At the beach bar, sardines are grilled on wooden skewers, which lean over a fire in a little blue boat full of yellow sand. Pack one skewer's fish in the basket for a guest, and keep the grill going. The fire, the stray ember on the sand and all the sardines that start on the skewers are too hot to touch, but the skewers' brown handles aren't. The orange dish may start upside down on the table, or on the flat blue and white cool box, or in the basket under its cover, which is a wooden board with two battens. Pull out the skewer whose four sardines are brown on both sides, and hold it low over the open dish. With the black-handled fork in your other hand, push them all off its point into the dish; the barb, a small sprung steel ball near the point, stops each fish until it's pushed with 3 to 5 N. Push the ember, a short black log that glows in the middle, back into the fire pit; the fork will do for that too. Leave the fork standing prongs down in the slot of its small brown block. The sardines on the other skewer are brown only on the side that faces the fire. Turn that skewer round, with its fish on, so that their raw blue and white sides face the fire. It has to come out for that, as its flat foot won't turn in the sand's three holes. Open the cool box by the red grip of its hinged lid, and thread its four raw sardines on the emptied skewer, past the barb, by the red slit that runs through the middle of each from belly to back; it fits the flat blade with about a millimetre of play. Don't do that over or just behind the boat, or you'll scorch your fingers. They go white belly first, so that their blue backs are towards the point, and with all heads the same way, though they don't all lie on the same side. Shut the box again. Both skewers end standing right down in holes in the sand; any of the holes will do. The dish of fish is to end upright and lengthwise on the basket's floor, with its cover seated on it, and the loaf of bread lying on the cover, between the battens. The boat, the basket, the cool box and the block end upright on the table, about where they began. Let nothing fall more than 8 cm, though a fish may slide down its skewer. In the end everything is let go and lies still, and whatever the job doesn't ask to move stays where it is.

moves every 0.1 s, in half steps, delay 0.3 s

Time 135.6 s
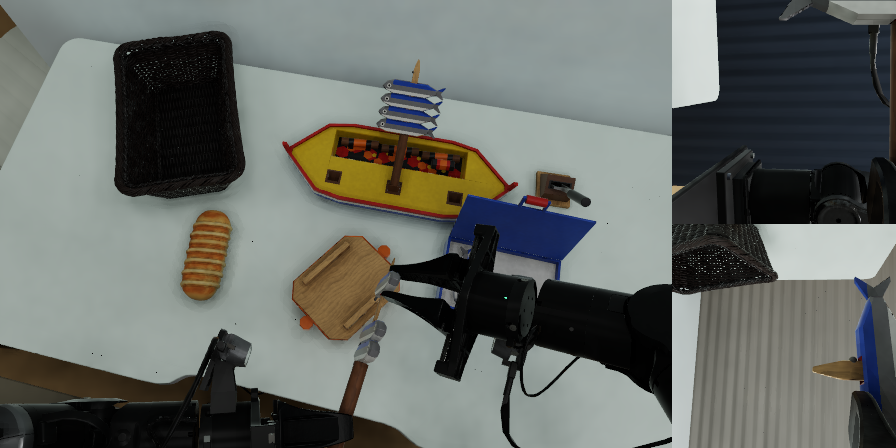C569 R513634280418548531467504406019 L504640248599514508515401494014

R497500495
hold
hold
R500500500498500500514
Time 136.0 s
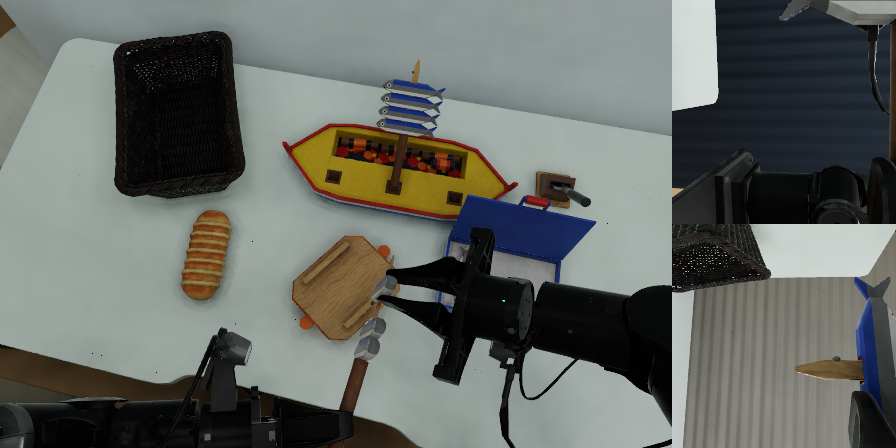C569 R513634279417547529468503405019 L504639248599514508514401495014

R503500503500500500508
R516488500
R530476497
R542464495
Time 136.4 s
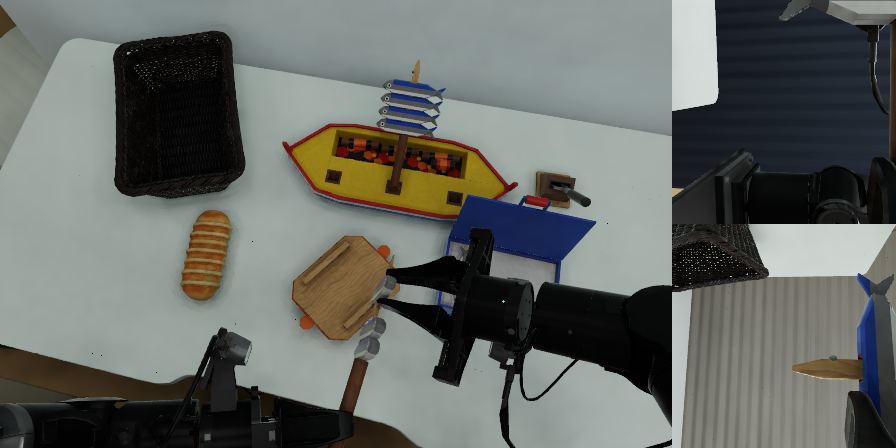C569 R512634279416546528470503405029 L504640248599514508515401495014

R545454492503504497500
R535486502509502488504
R525522513516502480500
R523556521522500470500
